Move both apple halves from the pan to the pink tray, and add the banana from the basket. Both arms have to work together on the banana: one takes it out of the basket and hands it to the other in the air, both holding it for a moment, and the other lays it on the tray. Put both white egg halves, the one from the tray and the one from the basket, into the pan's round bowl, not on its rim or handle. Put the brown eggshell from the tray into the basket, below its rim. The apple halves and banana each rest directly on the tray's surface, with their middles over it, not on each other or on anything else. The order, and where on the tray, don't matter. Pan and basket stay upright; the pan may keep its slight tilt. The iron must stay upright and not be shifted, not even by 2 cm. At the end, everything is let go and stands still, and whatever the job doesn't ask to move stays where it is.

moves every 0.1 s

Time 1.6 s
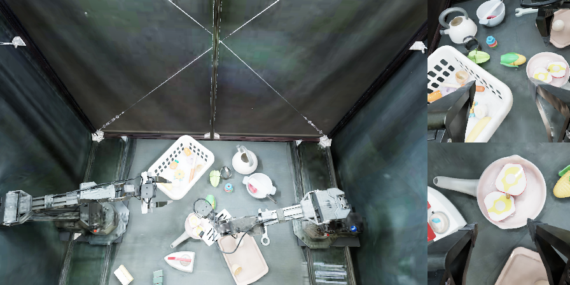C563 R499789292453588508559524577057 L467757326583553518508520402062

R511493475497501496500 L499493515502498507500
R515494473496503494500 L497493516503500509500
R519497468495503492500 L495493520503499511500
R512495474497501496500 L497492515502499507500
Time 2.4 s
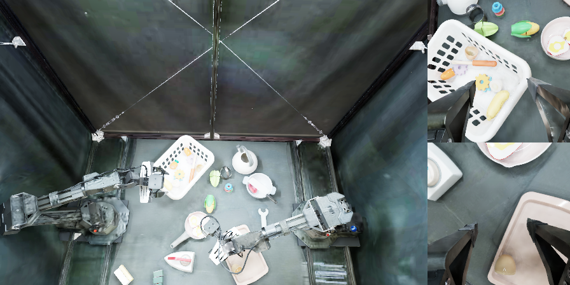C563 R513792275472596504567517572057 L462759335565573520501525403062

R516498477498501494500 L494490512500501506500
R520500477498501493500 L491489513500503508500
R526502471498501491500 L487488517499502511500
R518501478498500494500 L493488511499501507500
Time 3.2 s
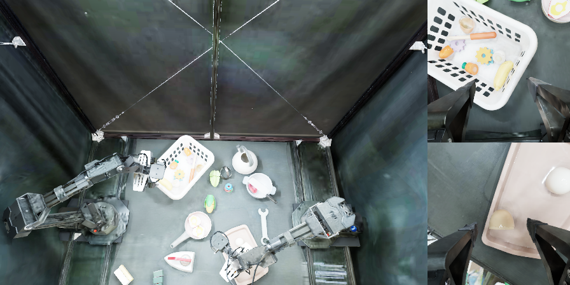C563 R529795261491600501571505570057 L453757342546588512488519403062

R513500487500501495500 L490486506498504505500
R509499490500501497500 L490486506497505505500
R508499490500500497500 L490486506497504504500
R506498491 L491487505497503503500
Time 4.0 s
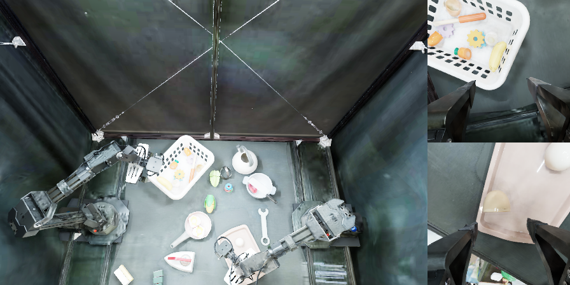C563 R534795257498600501571500570057 L446754344533594501477510403062

R499498498 L495488503498503501500
R499498498 L498489502
R499498498 L501490501
R498497498 L502491501501500497500
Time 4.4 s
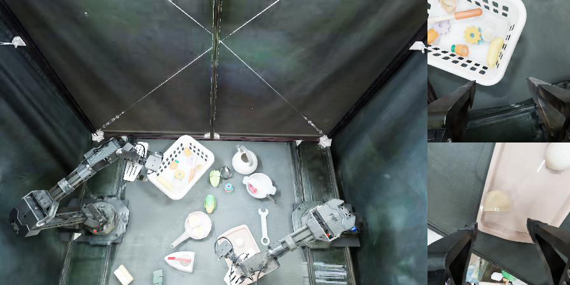C563 R534795256498600501572501570057 L445753344531595499475507403062

R499498498 L502492502501500497500
L502492502501500497500
L502492501502500497500
L502494501
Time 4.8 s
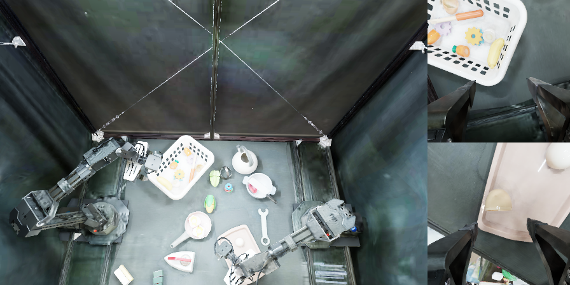C563 R534795256498600501572501570057 L445752345532595499476507403062

L502495500
L501496500
L501498500
hold
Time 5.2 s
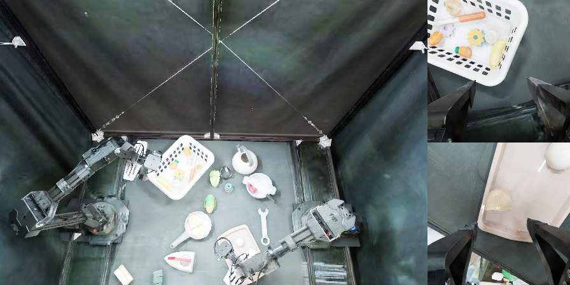C563 R534795256498600501572501570057 L445751345534594500476509403062

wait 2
R499510499500500500495
R497517498499500500495
R498519499
R501518501
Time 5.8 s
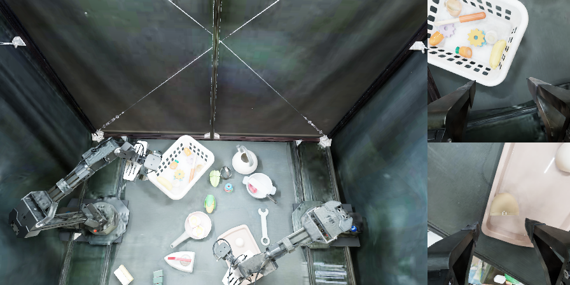C563 R532798255497600500572502570053 L445751345534594500476509403062

R503517502
R503516503
R502513503
R503510503
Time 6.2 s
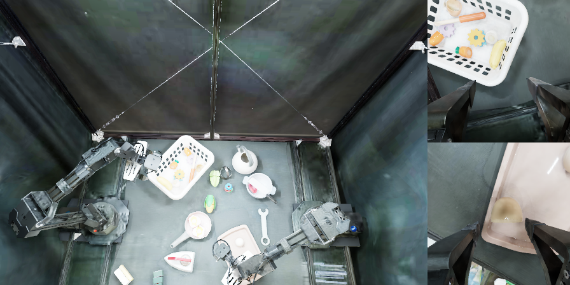C563 R532802255497600500572503570053 L445751345534594500476509403062

R503509503
R504511504
R504513504
R503510503
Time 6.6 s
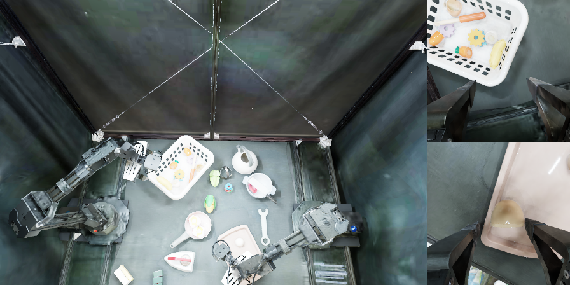C563 R532805255497600500571503570053 L445751345534594500476509403062

R504507504
R504505504
R503504504
R504504503
R504504504
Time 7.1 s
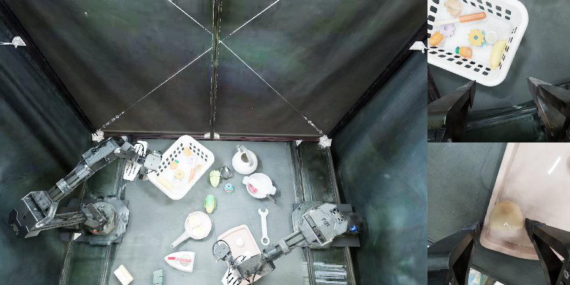C563 R532805255497600500571502570053 L445751345534594500476509403062

R503503503
R501502502
R500501502
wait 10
R500500500500500500494
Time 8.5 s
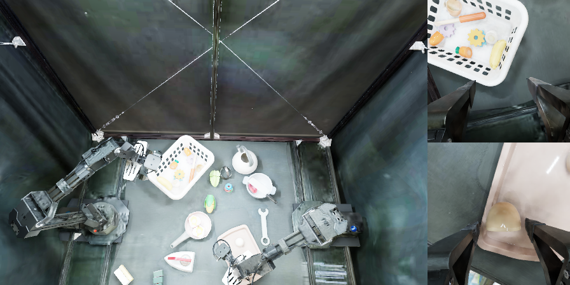C563 R533806255498600500571501570052 L445751345534594500476509403062

R501500500500500500494
R500500500500501500488
R500500499500500500488
R500500500500500500488
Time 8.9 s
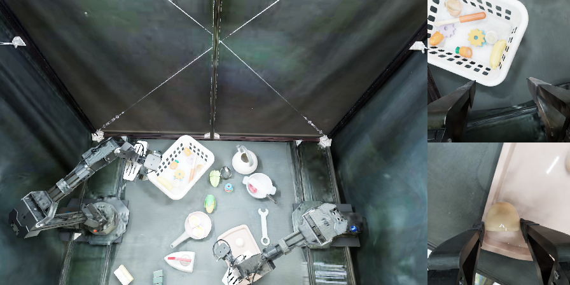C563 R533806255498600500571501570040 L445751345534594500476509403062

R500500500500500500488
R500500500500500500488
R500500500500500500494
R500500500500500500494
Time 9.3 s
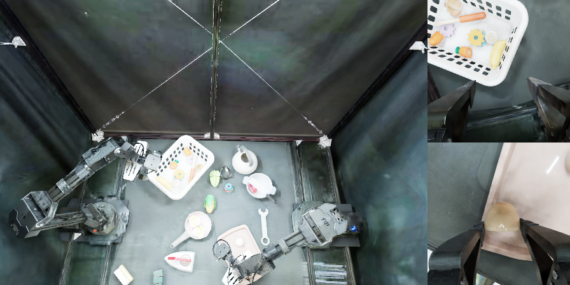C563 R533806255498600500571501570039 L445751345534594500476509403062

R500500500500500500494
R500500500500500500504
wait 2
R499487503
R498475506501500500500
R491471517502500502500
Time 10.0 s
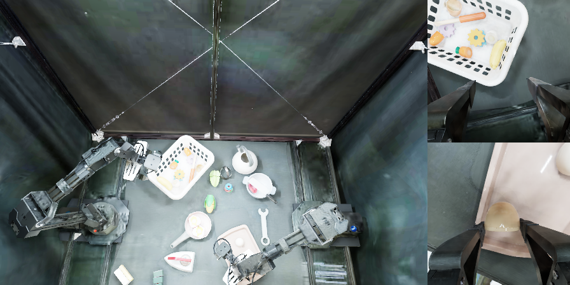C563 R534804257501600502572498570039 L445751345534594500476509403062

R482471526502499504500
R479476533502499504500
R479478536502499505500
R479478536502498505500
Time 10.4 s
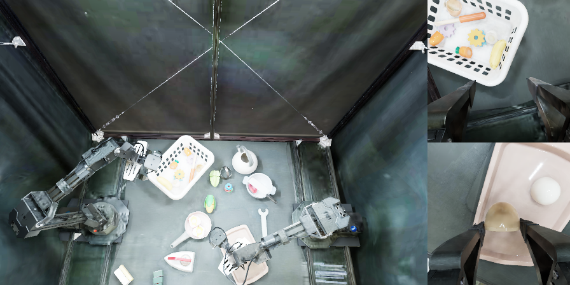C563 R529798269499600505570497571039 L445751345534594500476509403062

R478477536502498505500
R484481522501499504500
R485482523502499504500
R482480527502498505500
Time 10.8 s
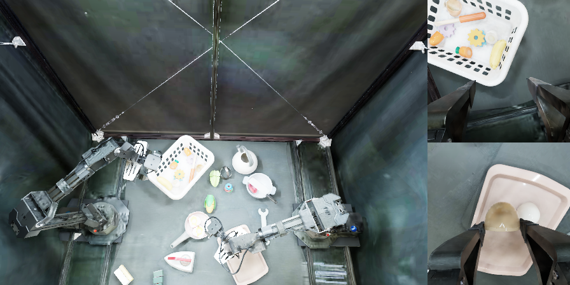C563 R524795279497600508569496572039 L445751345534594500476509403062

R479478533503498505500
R484481525502500504500
R484482525502500504500
R482480527502498505500
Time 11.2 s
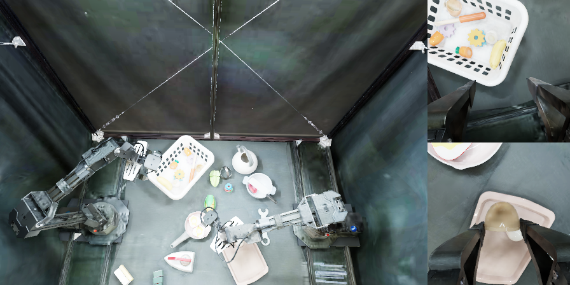C563 R520792288496599511568495573039 L445751345534594500476509403062

R479479534503498505500
R484483525502499504500
R485484525502499504500
R483483529503498504500
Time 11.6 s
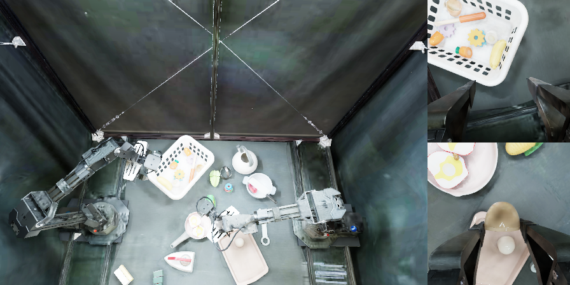C563 R516788297493599513567495574039 L445751345534594500476509403062

R480482536503499504500
R485487526502500503500
R485487526502500503500
R483486529503498502500
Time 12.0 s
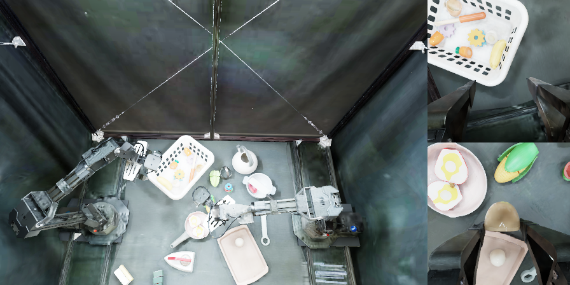C563 R511784308491598515566495575039 L445751345534594500476509403062

R480484535504498503500
R485488526503499503500
R486488526503499503500
R483486529503498503500
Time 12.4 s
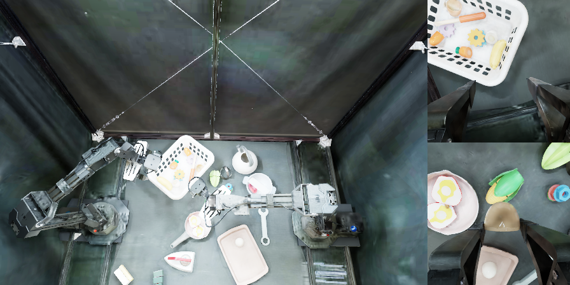C563 R507781317489598518565493576039 L445751345534594500476509403062

R480483536504499503500
R486486527503500503500
R486485527503500503500
R483484529503498503500
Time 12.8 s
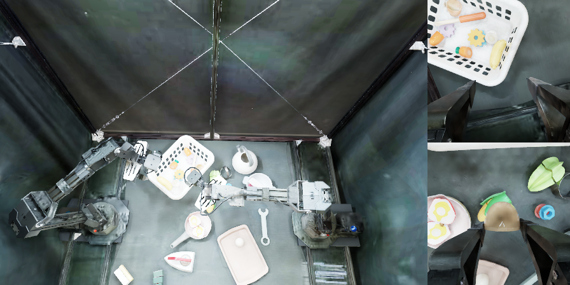C563 R502778327487597521564491577039 L445751345534594500476509403062

R480482536503498504500
R487486527503500503500
R486485527503500503500
R483484529503498503500
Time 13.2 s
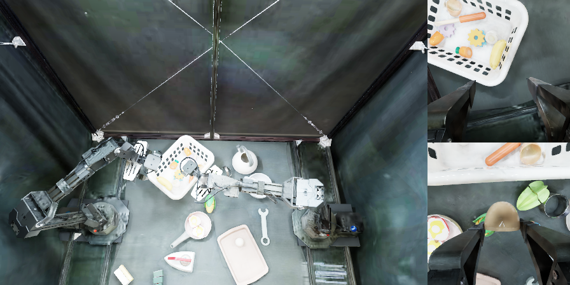C563 R498775337486596523563490577039 L445751345534594500476509403062

R481482536504498504500
R488486527503500503500
R487488528503500503500
R482489531504498504500
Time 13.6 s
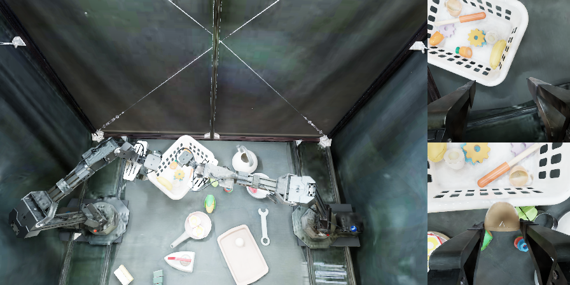C563 R492773347484595526561489578039 L445751345534594500476509403062

R480491536504498504500
R481499538503500504500
R482508536503500504500
R482513533503500504500
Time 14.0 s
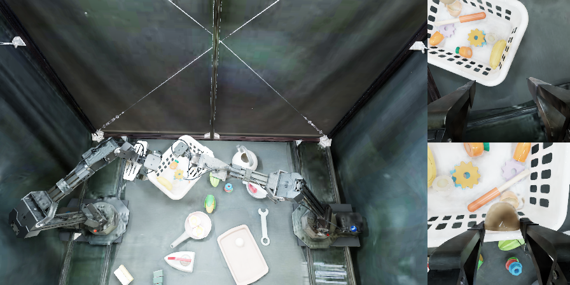C563 R487777360482594528561488578039 L445751345534594500476509403062

R483518526502499503500
R485522522502499503500
R486525518502499503500
R486524517501500504500
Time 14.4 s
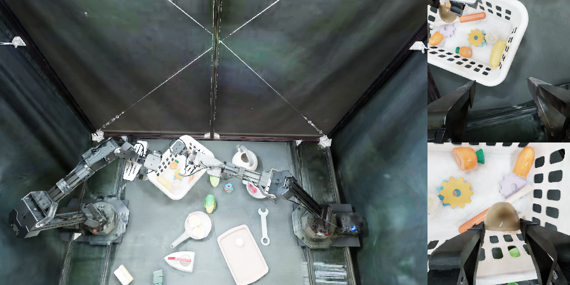C563 R483790366482594529560487579039 L445751345534594500476509403062

R488521515501500503500
R489516513501500503500
R490509511502500504500
R490505509502500504500
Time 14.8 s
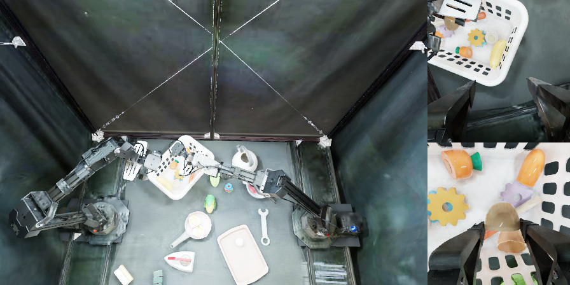C563 R481799370482594529561487579039 L445751345534594500476509403062

R491503508501500503500
R493500507501500503500
R493498507501500503500
R495496507
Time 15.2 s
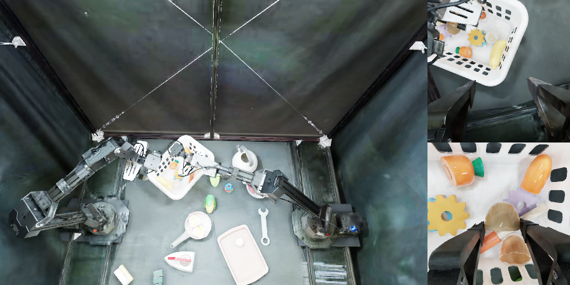C563 R479803371481594529560487579039 L445751345534594500476509403062

R497498507
R496496507
R496498508
R496499508
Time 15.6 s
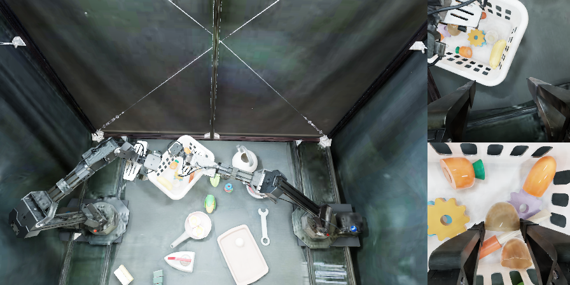C563 R478803371481594529560488579039 L445751345534594500476509403062

R497498508
R499498506
R500497507
R500495507
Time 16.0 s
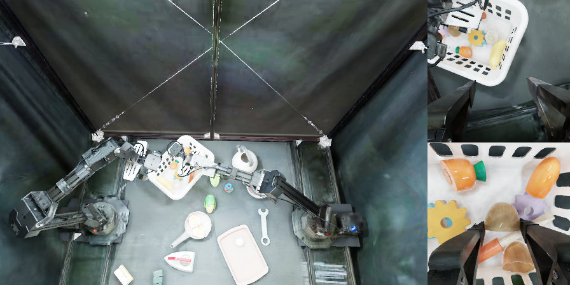C563 R478804371480594529560488579039 L445751345534594500476509403062

R500494507
R500493506
R501495507
R500495506
R500495505
R501497505
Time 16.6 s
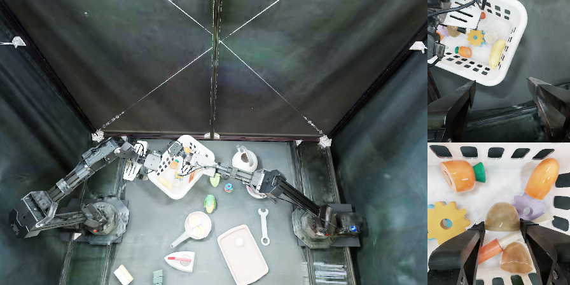C563 R478804372480593529561488579039 L445751345534594500476509403062

R500496503
R500497501
R499497501
R499498499
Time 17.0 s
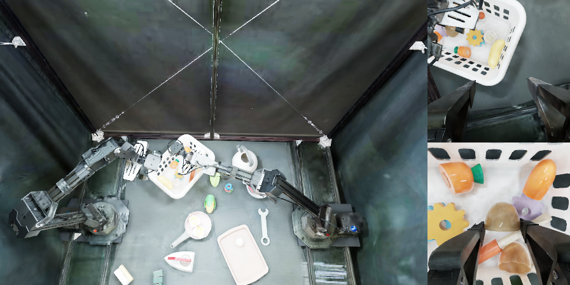C563 R478804373480593530561488578039 L445751345534594500476509403062

R499498499
R499498498
R499498499
R499498499
hold
R499499498
R499499498
R499499498500499500514
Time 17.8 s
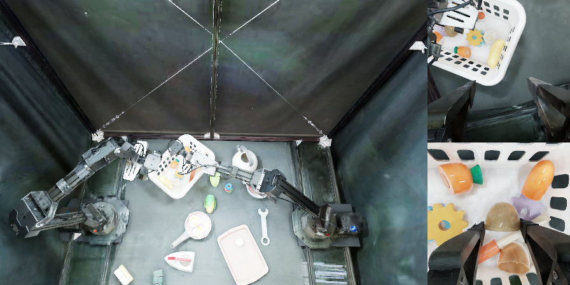C563 R478804374480593530561488578041 L445751345534594500476509403062

R499499498500499500514
R498499498500500501509
R499499497
R499500498
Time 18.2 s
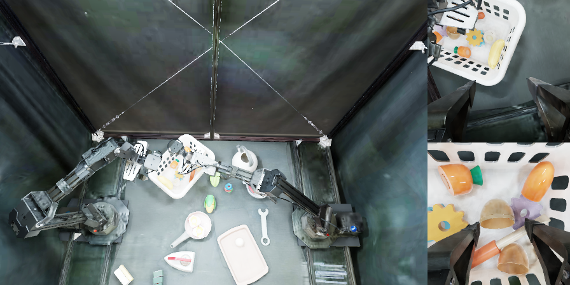C563 R478804374480593530561488579052 L445751345534594500476509403062

R499500497
R500499498
R500499498
R502485493
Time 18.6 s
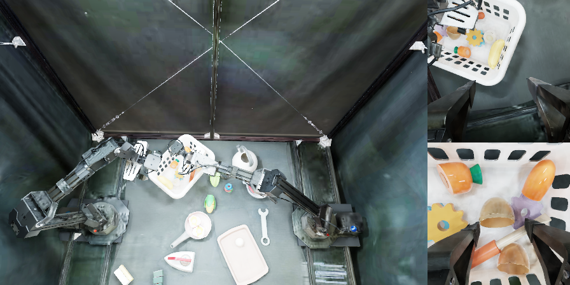C563 R479804374480593530561488578052 L445751345534594500476509403062

R506472489
R509453481
R511445473
R511446462498500499500
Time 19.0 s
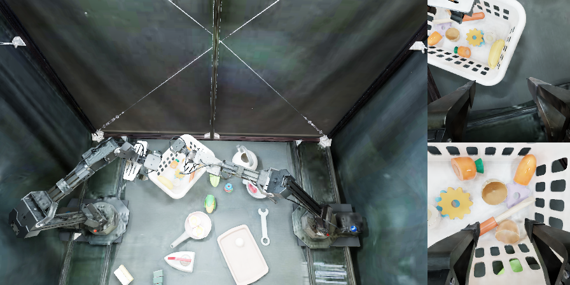C563 R482788368480593530562488578052 L445751345534594500476509403062

R512451455496501498500
R510467453495502498500
R508481453495502497500
R507489456495503497500
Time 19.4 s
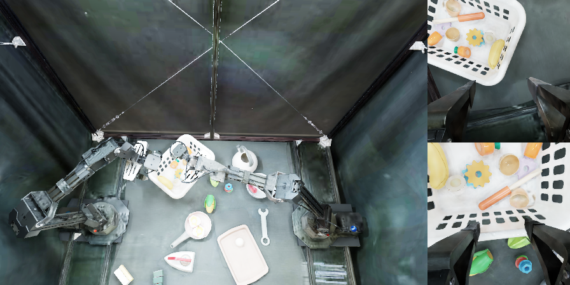C563 R485776355482595527564491577052 L445751345534594500476509403062

R505495468496502497500
R503501468496502498500
R504507464494503497500
R504510459493503497500
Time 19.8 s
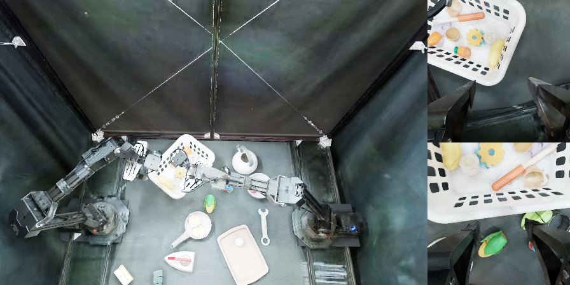C563 R487776342486597521567494574052 L445751345534594500476509403062

R502508466495501497500
R501510466495501497500
R501514465495503497500
R502519460494503497500
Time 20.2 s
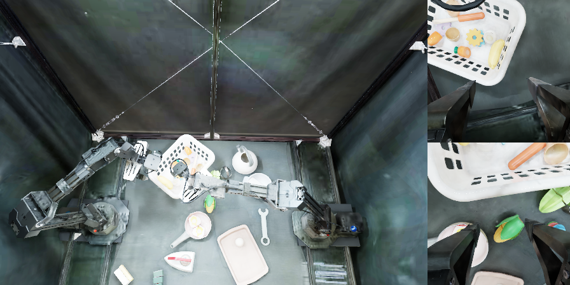C563 R488779331489598516570497571052 L445751345534594500476509403062

R502516467495502497500
R501515467495502497500
R501517465494503497500
R502521461494503496500
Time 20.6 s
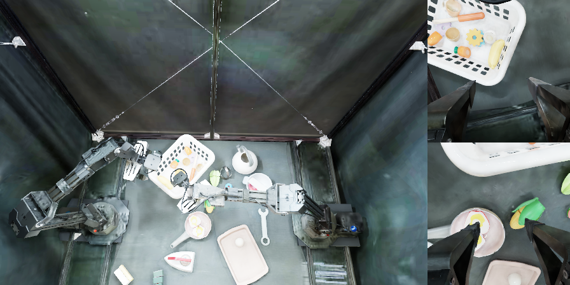C563 R488782319491599510573500568052 L445751345534594500476509403062

R502519468495501496500
R502522470495501496500
R502525474495502496500
R502527475496502495500
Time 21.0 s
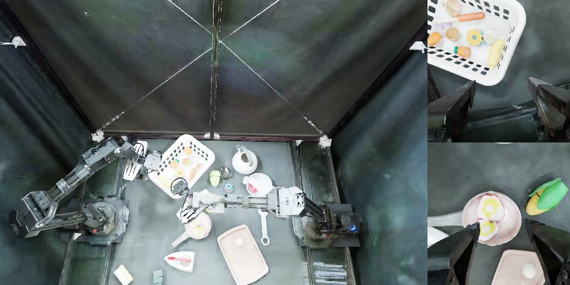C563 R488785310492600505575503566052 L445751345534594500476509403062

R502526475497501495500
R502525478497501495500
R502520487498500496500
R502522493499500497500
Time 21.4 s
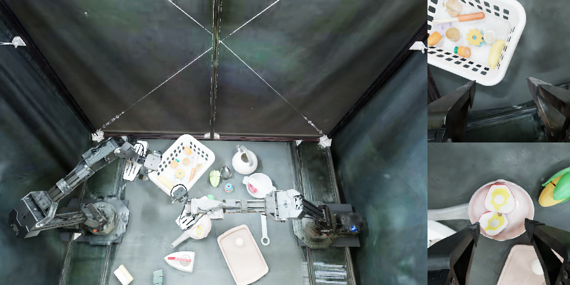C563 R488788304493600502576504565052 L445751345534594500476509403062

R502523495499499497500
R502523496499499497500
R502523496500500496500
R502523497500499496500
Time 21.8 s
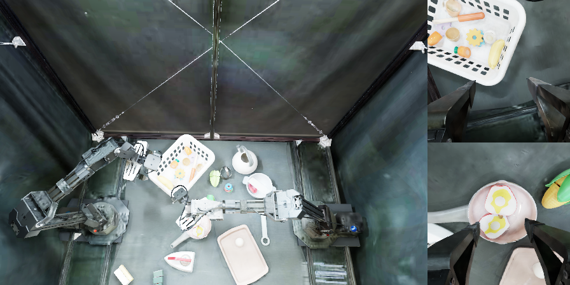C563 R488791304493600501577504564052 L445751345534594500476509403062

R502523496500499497500
R502522496500499497500
R502518496500499497500
R503517496500499496500
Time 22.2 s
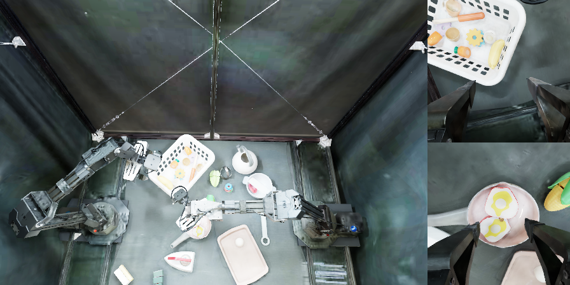C563 R488793304493600501576504564052 L445751345534594500476509403062

R503515497500499497500
R503516497500499496500
R502513497500499497500
R502513497500499497500
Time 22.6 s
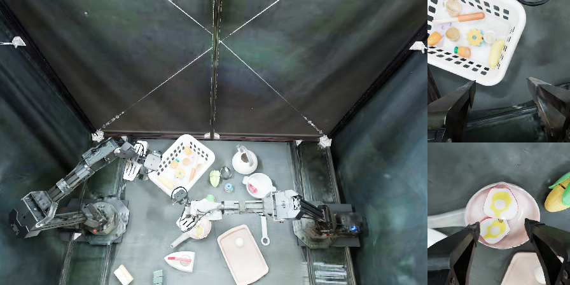C563 R488795304495600501576503564052 L445751345534594500476509403062

R501509497
R501506497
R500503499
hold
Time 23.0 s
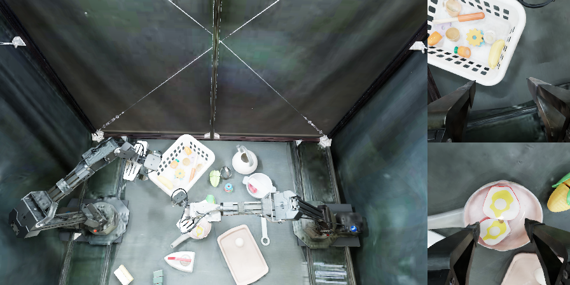C563 R489797303497600501576502565052 L445751345534594500476509403062

hold
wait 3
R499508502500499500510
R499515502501498500510
R499517502501498500505
